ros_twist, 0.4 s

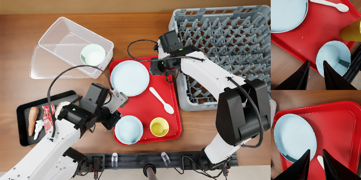R 379 -63 84, 20 34 -92, 5 -94 -33, 27. L 181 96 104, 13 -43 -89, -70 -68 23, 30. Camera 65 29 789, 30 -1 -95, -2 -100 0

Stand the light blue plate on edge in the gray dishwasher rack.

right_twist: {linear: {x: 0.001, y: 0.010, z: -0.021}, angular: {x: 0.00, y: 0.00, z: 0.00}}
right_gripper: {position: 0.026}
left_twist: {linear: {x: -0.008, y: -0.011, z: -0.024}, angular: {x: 0.00, y: -0.01, z: -0.03}}
left_gripper: {position: 0.030}
